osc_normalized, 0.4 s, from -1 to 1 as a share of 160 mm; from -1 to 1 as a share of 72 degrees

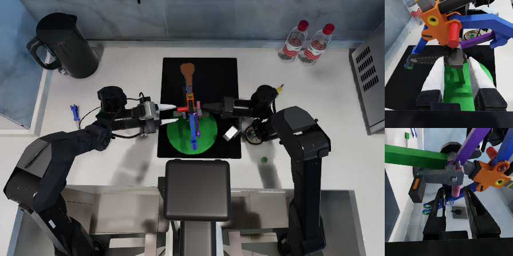R 406 -64 177, 10 99 6, -18 -4 98, 21. L 371 37 213, 20 -93 -30, -97 -14 -22, 27. Camera 74 -20 929, 32 0 -95, -4 -100 -1

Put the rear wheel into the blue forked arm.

[0.189, -0.128, -0.135, -0.028, 0.390, -0.161, -0.23, 0.035, 0.299, 0.066, 0.034, 0.057, 0.135, 0.46]
